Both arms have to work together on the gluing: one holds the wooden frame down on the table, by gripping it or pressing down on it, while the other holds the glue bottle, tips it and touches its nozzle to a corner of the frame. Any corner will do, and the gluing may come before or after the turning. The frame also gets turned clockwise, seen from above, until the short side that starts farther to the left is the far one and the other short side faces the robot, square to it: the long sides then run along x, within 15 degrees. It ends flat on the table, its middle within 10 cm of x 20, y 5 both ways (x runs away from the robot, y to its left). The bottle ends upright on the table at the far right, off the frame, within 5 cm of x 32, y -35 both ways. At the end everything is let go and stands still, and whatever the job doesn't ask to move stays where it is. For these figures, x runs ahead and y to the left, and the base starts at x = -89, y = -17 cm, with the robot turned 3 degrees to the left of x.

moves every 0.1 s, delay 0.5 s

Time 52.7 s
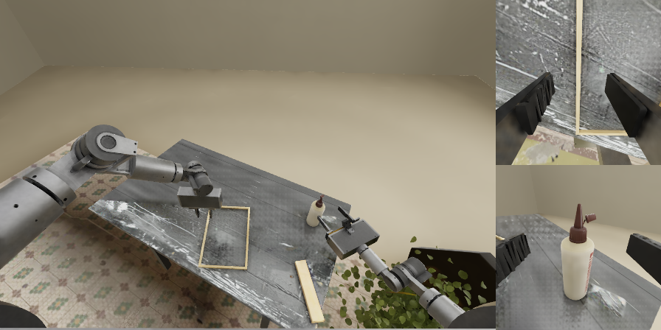C546 R584708383460512591591496541095e655666250 L454727390500600500600500495049e409597350 E500547

hold
hold
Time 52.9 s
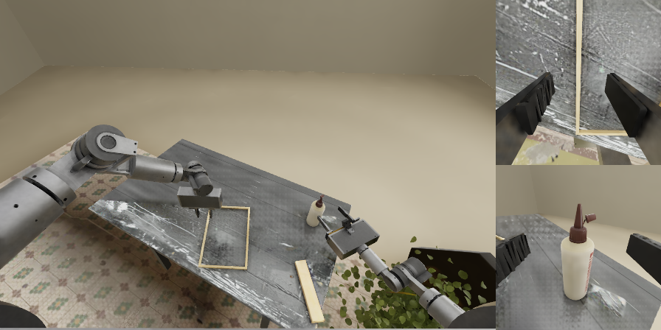C546 R584708383460512591591496541095e655666250 L454727390500600500600500495049e409597350 E500547

done
